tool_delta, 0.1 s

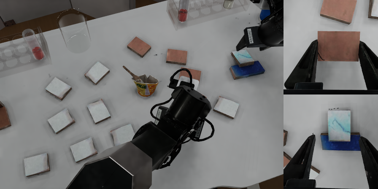R 287 665 463, -17 96 21, 98 15 13, 62. L 104 695 285, 30 77 56, 93 -10 -36, 56. Camera 741, 0 90 44, 100 0 0

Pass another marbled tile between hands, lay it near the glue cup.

R499498507492498491501 L497502504505491505459
